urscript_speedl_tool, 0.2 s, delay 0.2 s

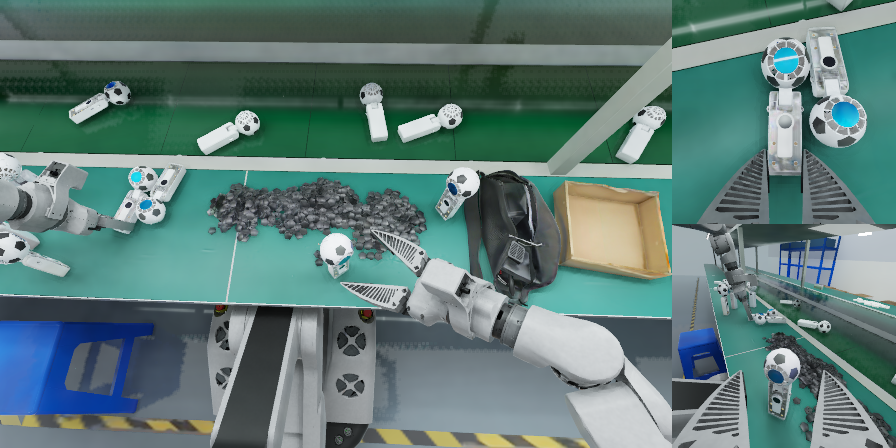R 32 591 177, -76 43 49, 52 -7 85, 99. L -548 741 320, 8 96 25, 96 0 -29, 44. Camera 766, -3 92 39, 100 3 0

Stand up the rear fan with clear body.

speedl(in_tool([0.078, -0.030, 0.003, 0.02, 0.33, -0.34]), a=5) # right
rq_move(42) # right
speedl(in_tool([0.011, -0.002, -0.051, 0.00, 0.02, 0.02]), a=5) # left
rq_move(255) # left
